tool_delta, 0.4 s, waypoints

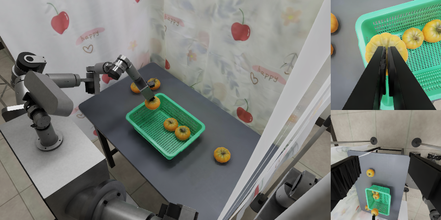R 287 666 218, 20 96 19, -66 28 -69, 72. L -73 883 835, 33 93 18, 48 0 -88, 3. Camera 1065, 0 76 65, 100 0 0

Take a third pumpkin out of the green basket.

R500500500500500500499 L560389436500501499497
